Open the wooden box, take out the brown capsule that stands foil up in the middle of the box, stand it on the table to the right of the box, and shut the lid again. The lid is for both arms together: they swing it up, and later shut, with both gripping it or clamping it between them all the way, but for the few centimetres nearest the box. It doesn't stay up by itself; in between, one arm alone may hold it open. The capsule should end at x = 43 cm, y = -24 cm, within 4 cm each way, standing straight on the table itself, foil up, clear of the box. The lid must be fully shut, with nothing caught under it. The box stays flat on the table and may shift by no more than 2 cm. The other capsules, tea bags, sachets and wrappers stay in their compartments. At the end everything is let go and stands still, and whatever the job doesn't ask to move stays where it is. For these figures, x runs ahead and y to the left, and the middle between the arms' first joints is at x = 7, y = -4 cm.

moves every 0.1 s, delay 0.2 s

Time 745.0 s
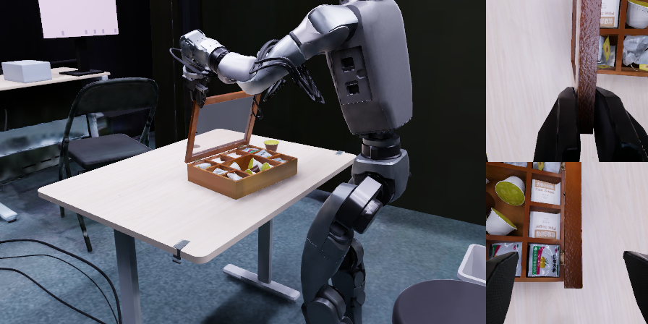C519 R511570579440572465430473566068e584531587 L474568539502591541570528435010e506540489

R500500500500500500460
R500500500500500500460
R500500500500500500465
R500500500500500500478
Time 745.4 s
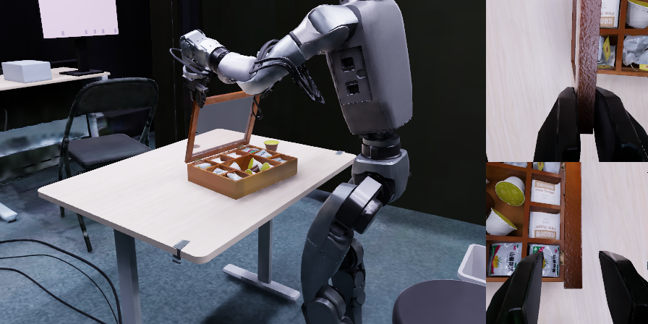C519 R511570579440572465430473566029e584531587 L474568539502591541570528435010e506540489

R500500500500500500491
R500500500500500500491
R500500500500500500491
R505502495503500503491 L505502495503500503491
R510504491506500506491 L510504491506500506491
R517509483512500512491 L518508484512500512491
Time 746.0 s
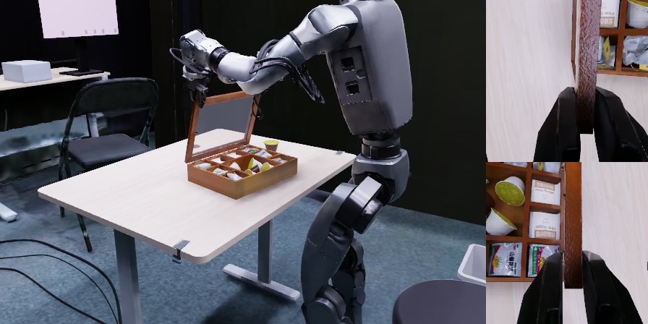C519 R511570579439572466430472566010e585532587 L475568539502591541570528435010e506541487

R522512478515500516491 L522511480515500516491e532518445
R524517475518500518491 L522514479520499521491e543516439
R524520477520501519491 L519516485525498524489
R522524480522501521490 L514518490529497527488
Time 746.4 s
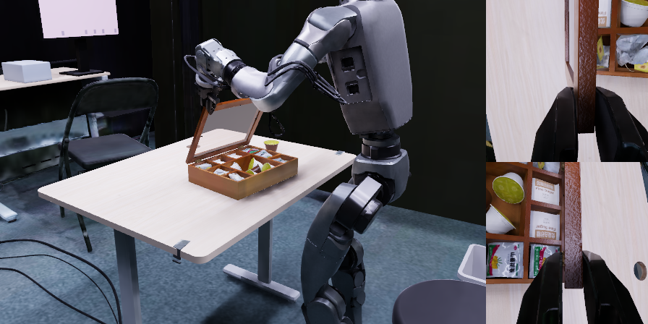C519 R517573572429565474435454561011e596534585 L482572531492586550565542437012e515547475

R521526481522500522490 L512520490529497527488
R519529482522500522490 L510523491530497528488
R500500500500500500490 L500500500500500500490
R500500500500500500491 L500500500500500500485
